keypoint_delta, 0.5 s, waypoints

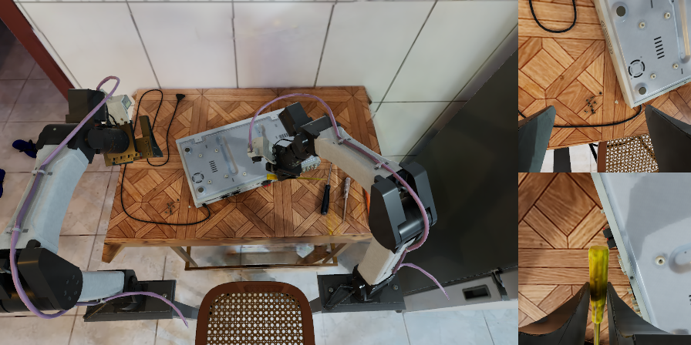R 72 765 399, -50 86 0, 0 0 100, 16. L -295 662 405, 21 82 54, 96 -28 5, 87. Camera 856, 1 88 47, 100 -1 0

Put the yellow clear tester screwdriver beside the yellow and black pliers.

R559505537498499549510499518 L553586473546445497574506498
